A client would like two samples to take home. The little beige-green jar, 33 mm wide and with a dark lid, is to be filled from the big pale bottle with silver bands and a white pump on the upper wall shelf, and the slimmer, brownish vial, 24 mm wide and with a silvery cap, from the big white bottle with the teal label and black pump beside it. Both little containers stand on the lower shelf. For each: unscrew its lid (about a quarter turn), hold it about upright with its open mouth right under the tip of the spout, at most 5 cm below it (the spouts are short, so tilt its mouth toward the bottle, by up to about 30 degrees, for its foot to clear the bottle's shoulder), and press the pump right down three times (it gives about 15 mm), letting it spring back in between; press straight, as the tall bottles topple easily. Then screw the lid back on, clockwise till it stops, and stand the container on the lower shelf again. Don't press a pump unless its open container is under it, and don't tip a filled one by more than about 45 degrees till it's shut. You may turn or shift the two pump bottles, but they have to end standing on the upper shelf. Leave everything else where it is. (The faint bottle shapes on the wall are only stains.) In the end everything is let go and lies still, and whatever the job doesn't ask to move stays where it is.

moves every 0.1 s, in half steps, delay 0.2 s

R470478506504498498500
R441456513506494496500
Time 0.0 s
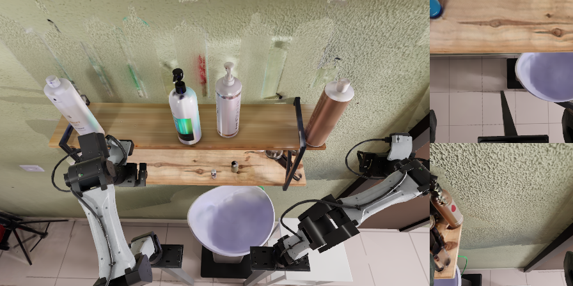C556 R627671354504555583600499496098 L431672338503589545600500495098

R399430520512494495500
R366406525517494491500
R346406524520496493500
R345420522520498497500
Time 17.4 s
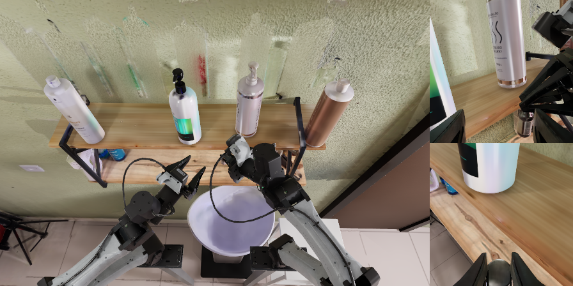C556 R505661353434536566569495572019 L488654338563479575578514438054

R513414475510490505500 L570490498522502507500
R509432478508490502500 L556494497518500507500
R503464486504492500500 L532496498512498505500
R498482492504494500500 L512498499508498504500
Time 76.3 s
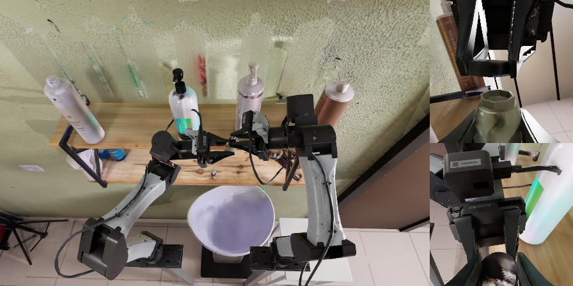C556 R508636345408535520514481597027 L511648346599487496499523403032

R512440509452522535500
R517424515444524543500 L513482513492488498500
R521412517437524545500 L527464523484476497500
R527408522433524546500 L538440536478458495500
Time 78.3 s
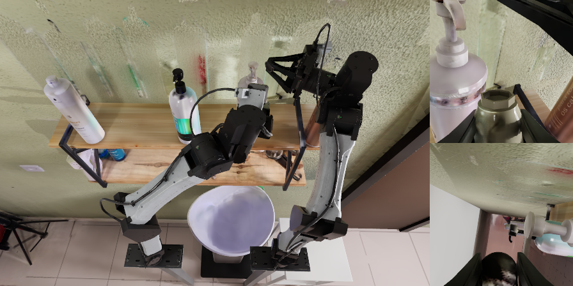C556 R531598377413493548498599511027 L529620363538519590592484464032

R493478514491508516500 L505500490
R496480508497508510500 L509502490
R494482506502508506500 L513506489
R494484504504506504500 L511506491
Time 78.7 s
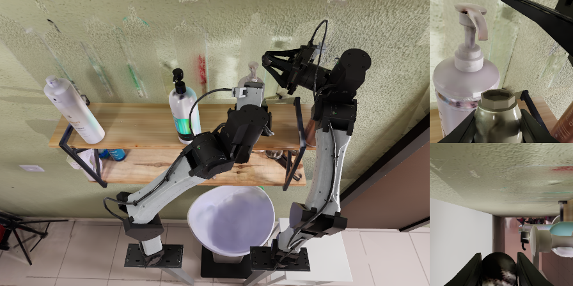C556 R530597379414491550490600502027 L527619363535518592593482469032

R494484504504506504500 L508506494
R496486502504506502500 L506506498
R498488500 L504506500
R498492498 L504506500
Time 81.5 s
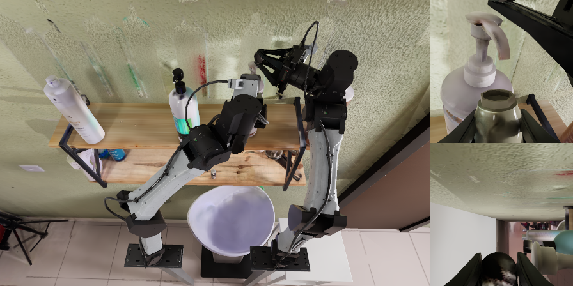C556 R526597382416488552488599504027 L525618369535519592593484468032

hold
hold
R500514506494500496500
R499528510490498491500
R501542520487498489500
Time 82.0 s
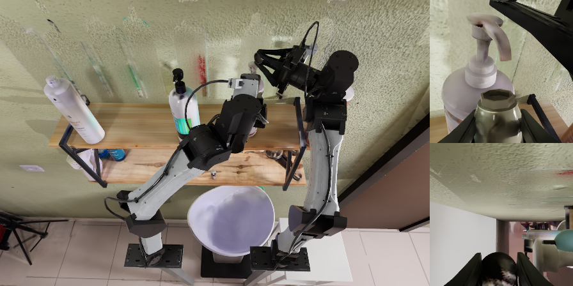C556 R526599382416489553488599501027 L525618369535519592593484468032

R500560534483494489500
R505594558471496486500
R508630583457498484500
R509628589461498488500
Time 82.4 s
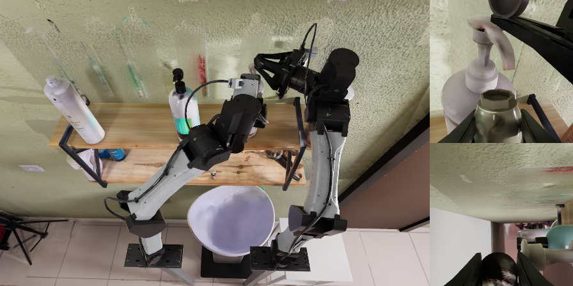C556 R526601380416496554493600497027 L525618369535519592593484468032

R509608585470496494500
R510604579468498500500
R508602577462498502500
R508596573464498502500
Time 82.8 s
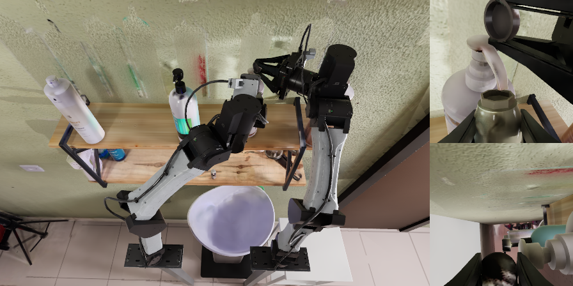C556 R525604381416502554500600496027 L525618369535519592593484468032

R508590569466498502500
R507550550481496509500 L498496500
R506510530495496514500 L498496500
R507494520497496518500 L498496500
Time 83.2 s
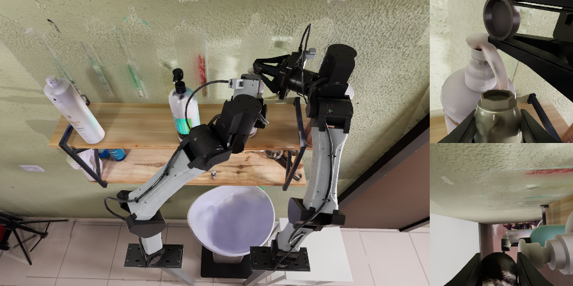C556 R526604381416502554501600497027 L525619369535519592593484468032

R506474498499498518500 L498496498
R506478498495498518500 L498496498
R506486502493498518500 L498496498
R506492500491498512500
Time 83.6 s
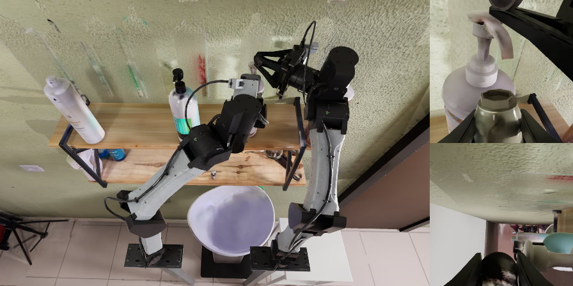C556 R525598382416491553494600507027 L525619369535519592593484468032

R506494496492500508500
R504506498490500501500
R504520504488498497500
R505540516482498493500
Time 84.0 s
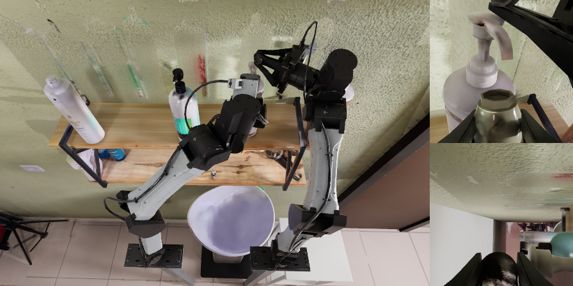C556 R526599383416490553490599503027 L524618369535519592593484468032

R504560530478496491500
R505594552469496488500
R510630579457498486500
R511630587458498490500
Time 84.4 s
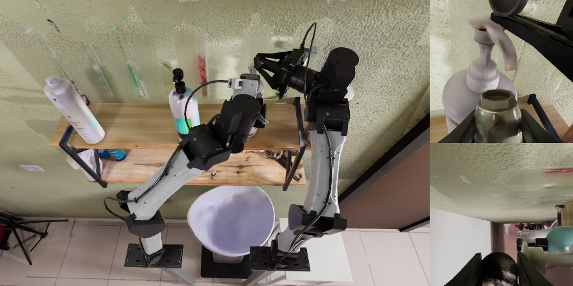C556 R525601380416496555494600497027 L525618369535519592593484468032

R509608583468496492500
R510604579466496498500
R510602579464498502500
R510596575464498504500
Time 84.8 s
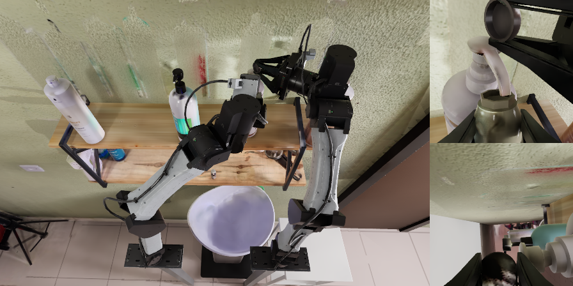C556 R525604381416503554501600496027 L525618369535519592593484467032

R508590571466498504500
R507550550479496509500
R506510530495496516500
R507494520499496518500
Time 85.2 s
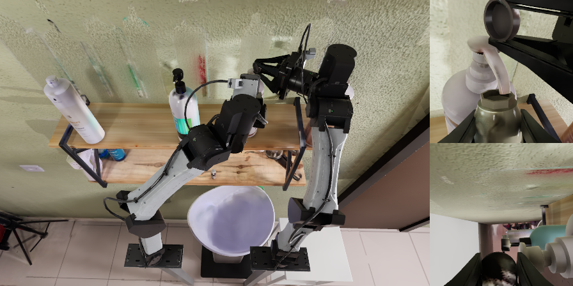C556 R525604382416501554500600499027 L525618369535519592593484467032

R504474494499498518500
R506478496495498518500
R508486504491498516500
R508494504489498511500
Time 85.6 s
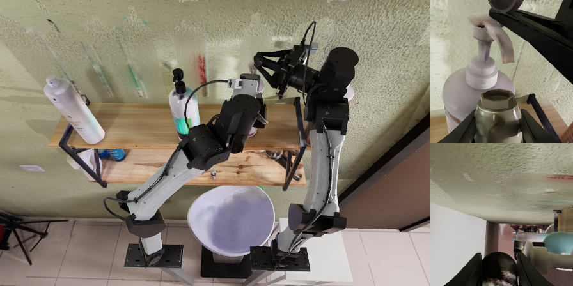C556 R525598382416490553493600507027 L525618369535519592593484467032

R506494500494498508500
R504512506490498501500
R503526510486498497500
R505546520480498495500
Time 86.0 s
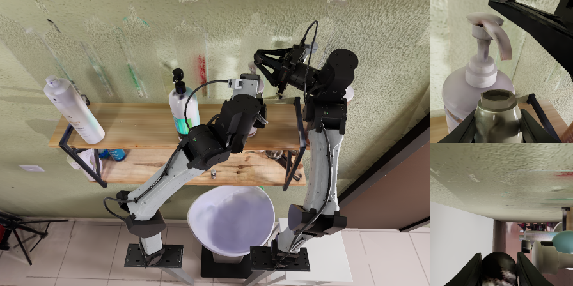C556 R525598382416489553490599504027 L525618369535519592593484467032

R504560532478496491500
R505594552467496488500
R508630577457498484500
R511628587461498488500
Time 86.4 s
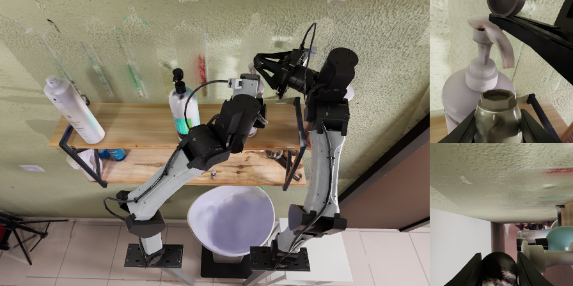C556 R525601380416497555493600496027 L525618369535519592593484467032

R511610585470496494500
R510604579466498500500
R510602577462498504500
R510596573464498504500
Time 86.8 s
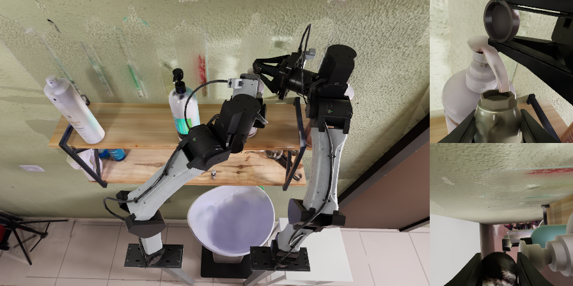C556 R525604381416502554500600496027 L525618369535519592593484467032

R510590569466498504500
R509550551479496509500
R508510531495494514500
R507494520497496516500
R506474496499498516500
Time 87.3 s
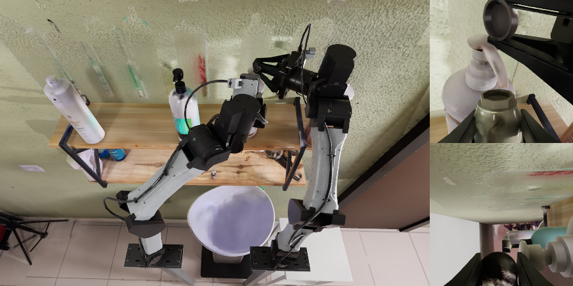C556 R525603383415499553499600500027 L525618369535519592593484467032

R506476494497498516500
R506486500493498516500
R506492502491498514500
R504494496491498510500
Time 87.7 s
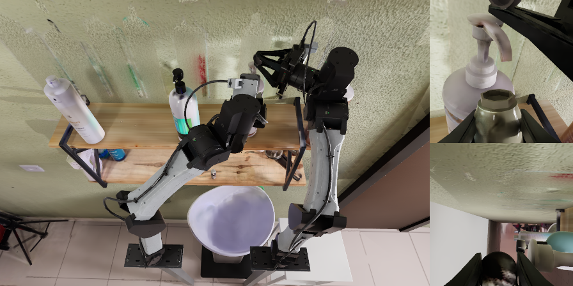C556 R525598382416490553493600507027 L525618369535519592593484467032

R504494494494500506500
R504494496
R506496496
R506496498
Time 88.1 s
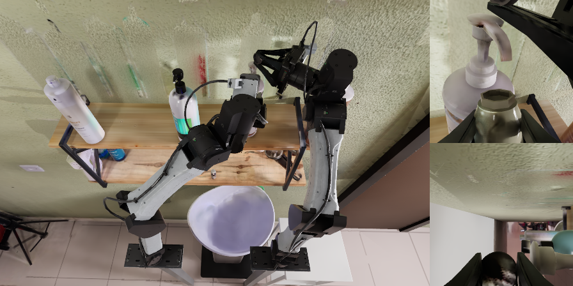C556 R525598382416489553490599504027 L525618369535519592593484467032

R504496498
R504496498
R504496498
R504496498
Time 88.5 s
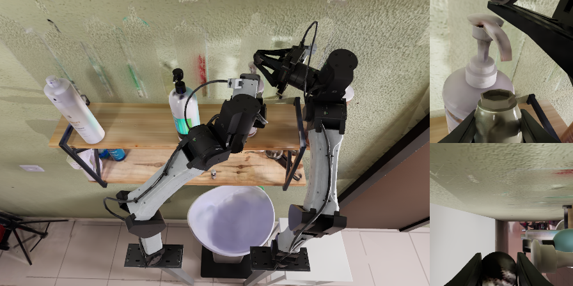C556 R525598382416489553489599502027 L525618369535519592593484467032

R502496498
hold
hold
hold
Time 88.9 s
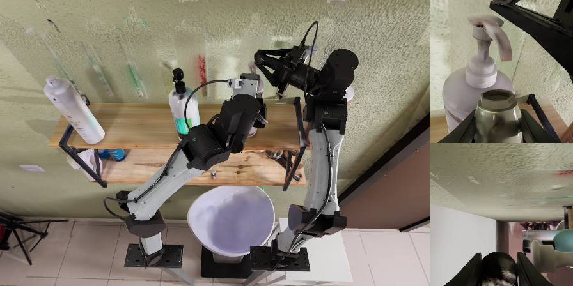C556 R526598382416489553488599502027 L525618369535519592593484467032

hold
hold
hold
hold
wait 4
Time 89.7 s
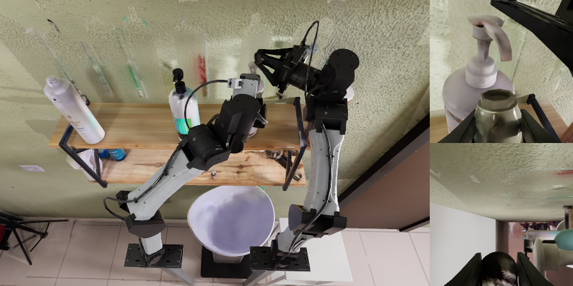C556 R526597382416489553489599503027 L525618369535519592593484467032

R511504491511500491500 L499498488502510500500
R519504481521500479500 L499494476506520500500
R526512467536500466500 L494498464510534501500
R523516453548498457500 L488500455514542503500
R511530449557494451500 L484514461516548507500
R499544448561490447500 L490528469518550509500
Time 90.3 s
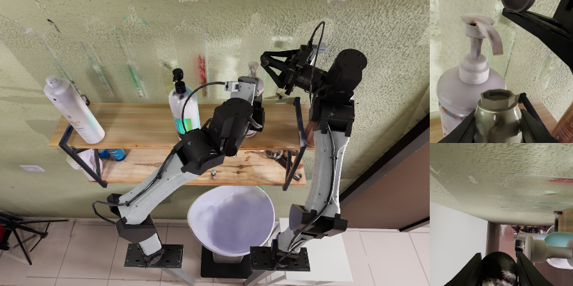C556 R531599379416493554500599514027 L524617365547514587588482456032

R484564455561486447500 L497544478520554509500
R478576465561484447500 L503556480519556511500
R474582469563484449500 L505566478519556511500
R468578468567482448500 L506566472522558509500
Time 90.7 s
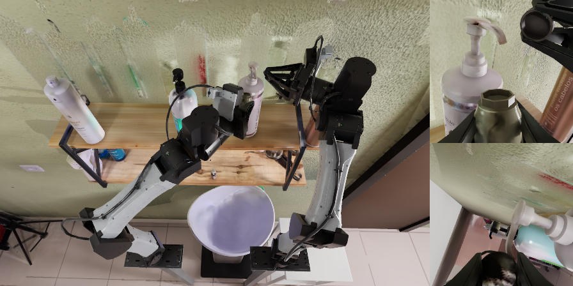C556 R531605370414500551523589539027 L519620363564505576576486437032

R464574460569482448500 L502568468524560507500
R456568456573478448500 L498572464524560505500
R458568454573478448500 L494576462524560505500
R460570454571478450500 L490580459524560507500
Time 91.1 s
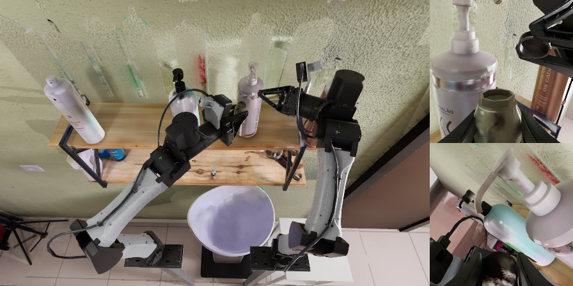C556 R527615363412508546539568562027 L516628362581495559559495419032

R464572454571478450500 L486580455524560507500
R468576454569478450500 L485580449524560507500
R472574454565478449500 L487572439524560507500
R478572457561478451500 L490566433522558507500
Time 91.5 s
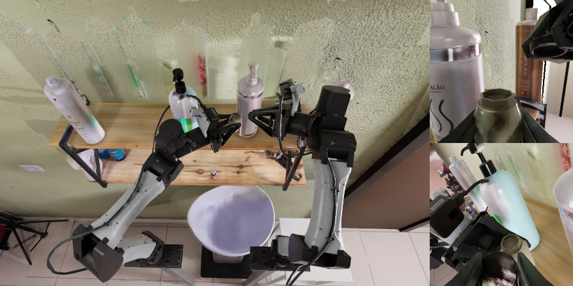C556 R521624354410517541544534583027 L512638360593487536537506407032

R484566463555478455500 L494558436518550509500
R488560469546480460500 L497560444512544509500
R489550477538482468500 L500554458506534508500
R491544481527484473500 L500552470502528508500
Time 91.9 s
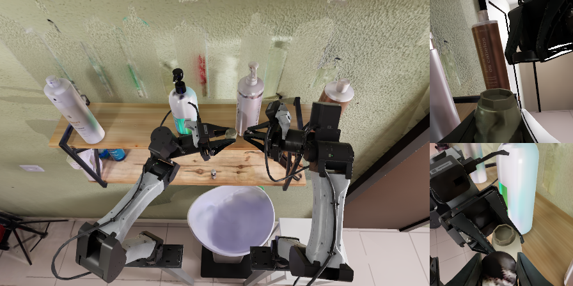C556 R519632346412527539540500591027 L511642350598484508512523403032

R493536490515486485500 L501546488496516508500
R492528498504490492500 L500540500492508508500
R492524502498492498500 L500534508490504505500
R492522502494494500500 L499532512490500505500
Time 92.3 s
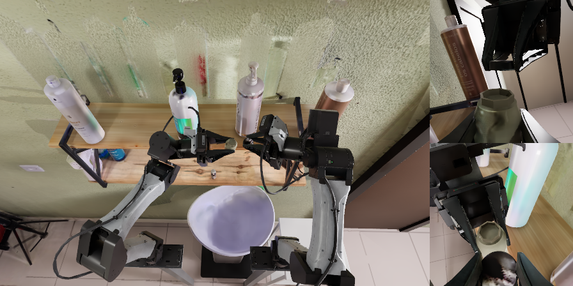C556 R518635343413531539535482592027 L510644344599485496501527404032

R492522500492494500500 L499532514490500505500
R492520500492494502500 L499532514490498505500
R492516502492496502500 L501526512492498504500
R494510502494496502500 L502516508
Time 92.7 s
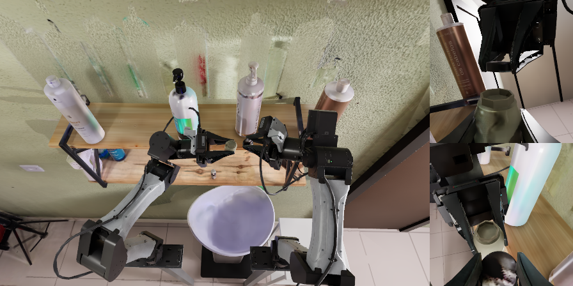C556 R518637343413532538534483593027 L510646345599486496500525403032

R498504502 L500508506
hold
hold
hold
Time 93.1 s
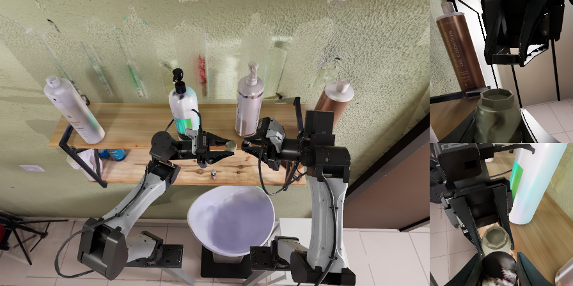C556 R517638343413533536533484593027 L510648346599487497500523403032

R498496498
R498496498
hold
R490496499502494500500
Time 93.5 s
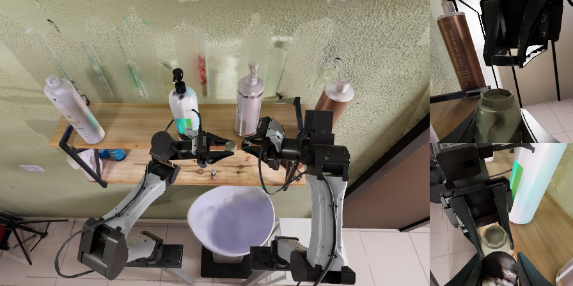C556 R517638343412533536532485593027 L510648346599487497500523403032

R480494501502490498500
R470492504502484496500
R464488506506482494500
R466490506508482494500
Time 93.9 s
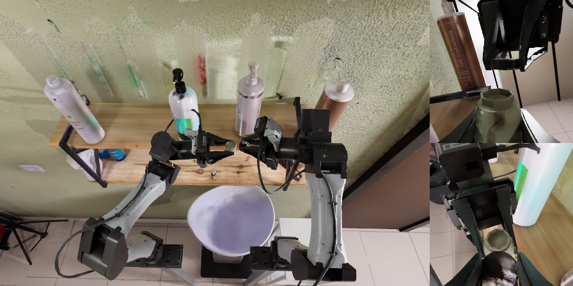C556 R514638344411533530527486595027 L510648346599487497500523403032

R470492506508484492500
R478496507508490492500
R482498507508492494500
R490502505508498494500
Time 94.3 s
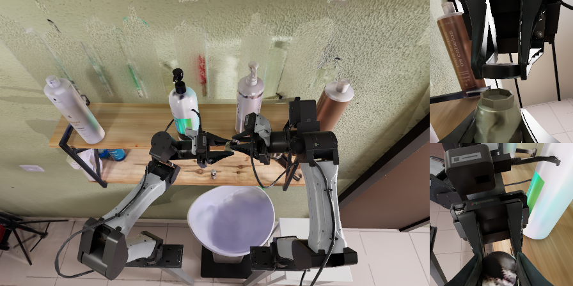C556 R508638344408534519515486598027 L510648346599487497500523403032

R496502508508500496500
R500506508508502496500
R500510506506502496500
R500516504
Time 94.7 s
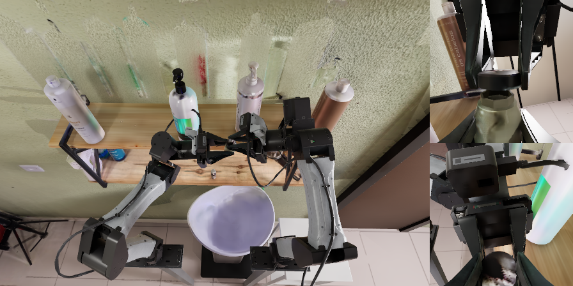C556 R507638345408534519514484598027 L510648346599487497500523403032

R500514502504502496500
R500516502 L500496498
R498520504 L500494496
R500524508500504494500 L502490492502502498500
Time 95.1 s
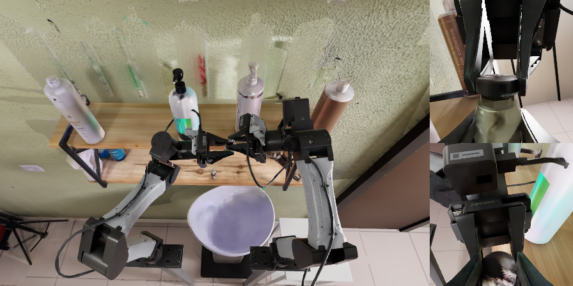C556 R507640345408534519514483597027 L510649346599487497500523403032

R501528510496504492500 L503482490504502498500
R501532514492506492508 L503478486506502496500
R503536518493506490500 L501472486510502497500
R503534518488508491500 L501472486510500495500
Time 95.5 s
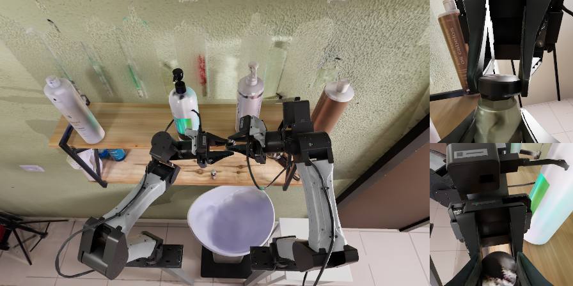C556 R507640345408533520514480597027 L510649346599487497500522402032

R505534520484508491500 L501472488510500495500
R503534518480510493500 L501472488510494495500
R501532518478514495500 L501470488510488493500
R501532518478520497500 L501468486513480489500
R501528514480522499500 L499464484517474485500
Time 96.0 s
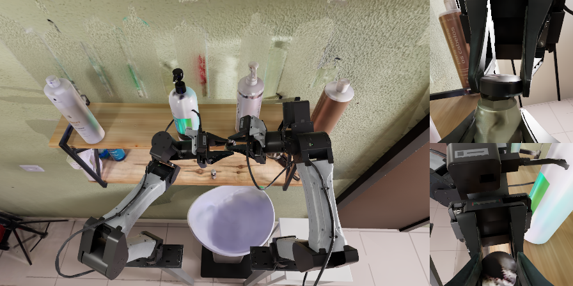C556 R507641346408534520515483597027 L510650347599488499501521402032

R502526508482526499500 L499458480519470485500
R502526508480530499500 L497458480519466485500
R501528510478534501500 L497458482521462483500
R501530512478534503500 L497458484521460483500
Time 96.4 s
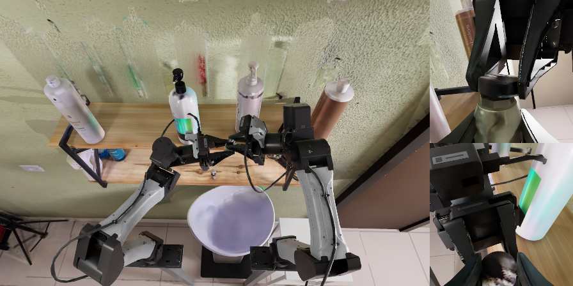C556 R507641346410532528524483596027 L510650347598484514517521404032

R501528512478540505500 L497464488519452483500
R499526510480542505500 L496470492517446483500
R500522508482544507500 L494478496517440483500
R507516516486552507500 L488482503517434485500
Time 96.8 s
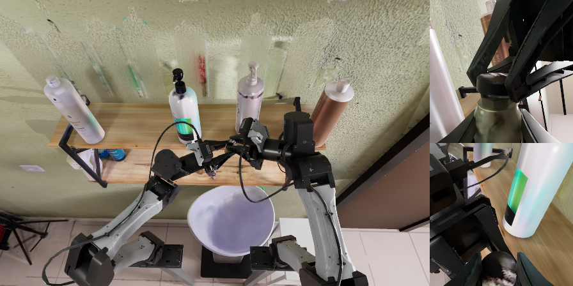C556 R506640344413529540537485592027 L512650347591479535540523411032

R517512527488558507500 L477486517515428485500
R521506527490560507500 L475488523511426487500
R524508529490558507500 L473490521509430486500
R526512531490556507500 L475496523507434490500
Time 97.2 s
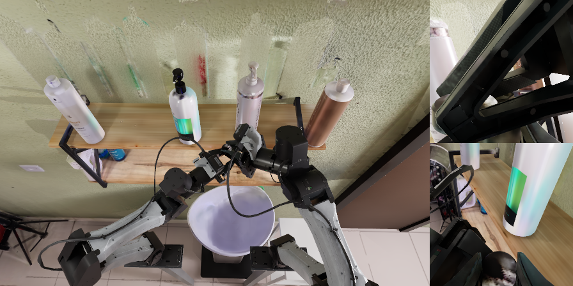C556 R504640342420527554554489584027 L513648345574467559567525430032

R526514531490550505500 L477500521504444494500
R526514533490546505500 L481502515504452498500
R526506529494538504504 L483500509502468500500
R527500523496530504500 L490500501502482504500
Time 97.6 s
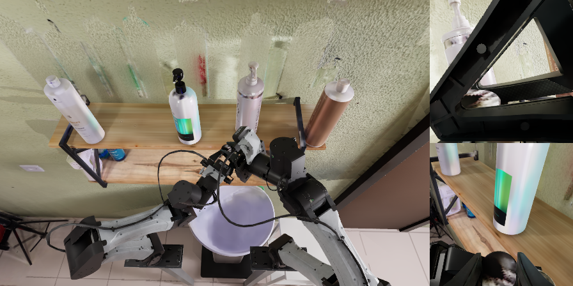C556 R504641343428527564565493576027 L512648348555462574583522449032

R525486515498522502500 L494496498502492504500
R525472511500518502500 L501492490
R523470511502518502500 L505492486506504502500
R519472513504516502500 L507490486506506502500
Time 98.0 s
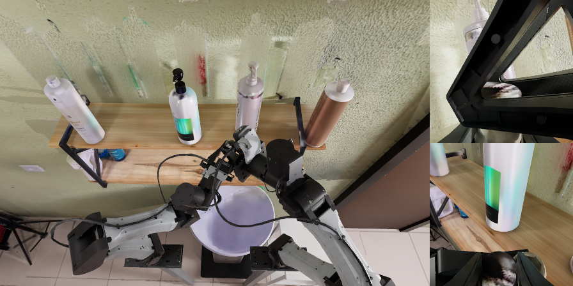C556 R506641343432529568570495572027 L509649349548463580588522458032

R518478509504514504500 L505492488504504502500
R514478507504510504500 L505492490504504500500
R514480507504510504500 L502492492
R512480507504510504500 L500492494
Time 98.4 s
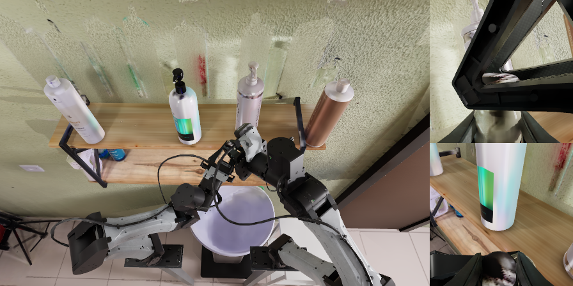C556 R507640344434529570571495570027 L510649348549463579587524457032

R512482505504508504500 L500494496
R508486502502506502500 L500496498
R504492500
R502494500
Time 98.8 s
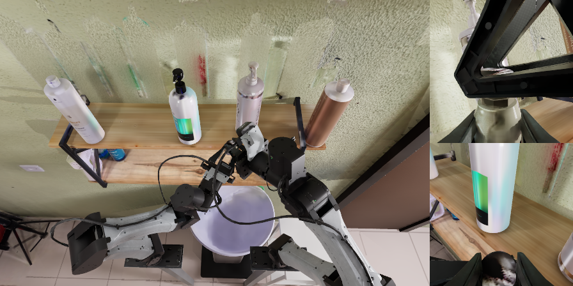C556 R508638345437528572574495567027 L510648348550461578587524456032

hold
hold
hold
hold
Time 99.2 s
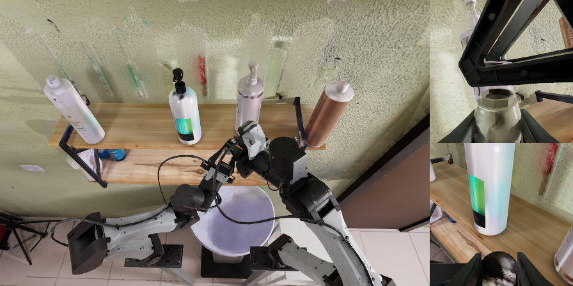C556 R509637345437527573575495566027 L511648348551462577586524456032

R500500500 L500502502498514504500
R502496500 L500502504496528508500
R502492498502492498500 L498496500493546510500
R504492498502486496500 L498488496494560506500
R504494496504476494500 L507482486492572504500
R502494492506468492500 L513478477492580506500
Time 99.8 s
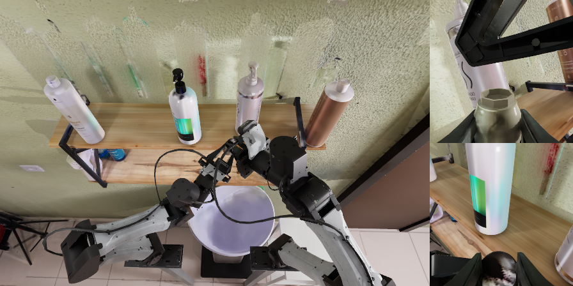C556 R510636345436528572574495567027 L509651350567471569575529440032

R501496486508458492500 L518478471490584507500
R501498480509450490500 L516480465489588509500
R503500476511442491500 L518488467489586513500
R504498472515438491500 L518504471485584519500
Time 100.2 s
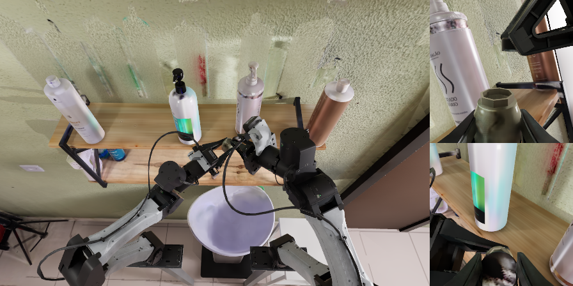C556 R513637346430531565566493575027 L509648350585474546552529420032

R504494470516440495500 L514508471487576517500
R506490468520444497500 L506504472487566515500
R504484472522454499500 L501502478489550513500
R503482478524462501500 L497500488489536511500
